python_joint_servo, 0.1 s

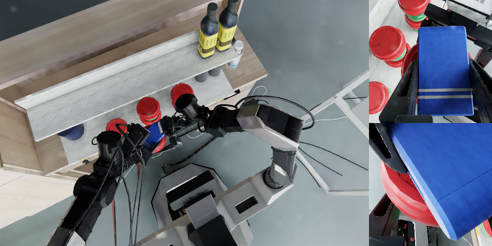R joints 38 107 -59 -20 37 -26, 303 17 322, 12 91 -39, 99 -14 -1, 75. L joints -41 96 -76 17 -17 21, 298 28 387, 31 -72 -62, -92 -38 -1, 50. Camera 99 14 1117, 25 -14 -96, -48 -88 0
right.servo_j([0.665, 1.866, -1.029, -0.345, 0.651, -0.456])
right.gripper.move(0.075)
left.servo_j([-0.722, 1.669, -1.323, 0.291, -0.289, 0.375])
left.gripper.move(0.050)

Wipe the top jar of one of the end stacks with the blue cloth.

right.servo_j([0.664, 1.866, -1.026, -0.354, 0.646, -0.454])
right.gripper.move(0.058)
left.servo_j([-0.803, 1.569, -1.170, 0.250, -0.227, 0.329])
left.gripper.move(0.032)
